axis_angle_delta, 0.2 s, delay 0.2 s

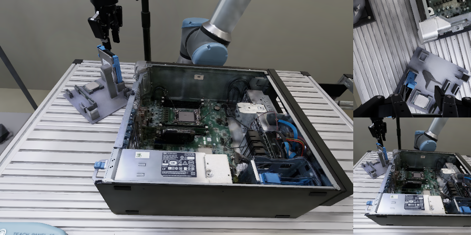R 180 -293 212, -3 -1 -100, 95 -31 -3, 50. Camera 770 -110 476, -70 6 -71, 2 100 6

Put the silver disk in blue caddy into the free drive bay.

position: -5.0 -4.0 -2.0; rotation: -0.06 0.00 -1.00 25.3; gripper: 5.0
